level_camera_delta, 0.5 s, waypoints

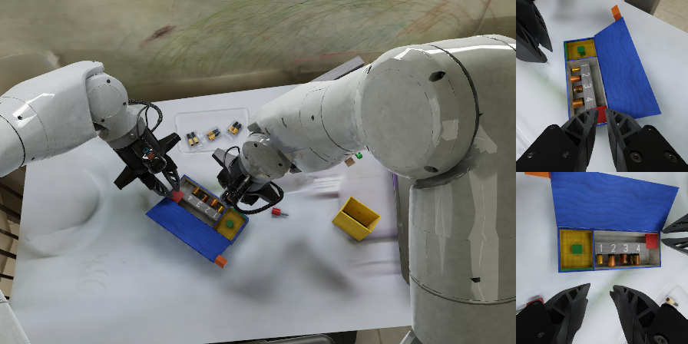R -30 797 256, -31 95 -4, -78 -23 59, 31. L -161 802 257, 37 84 -39, -71 -1 -70, 8. Camera 864, 2 94 35, 100 -2 0

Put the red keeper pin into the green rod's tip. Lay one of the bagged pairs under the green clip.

R536494491496558473501 L525482557503442519524
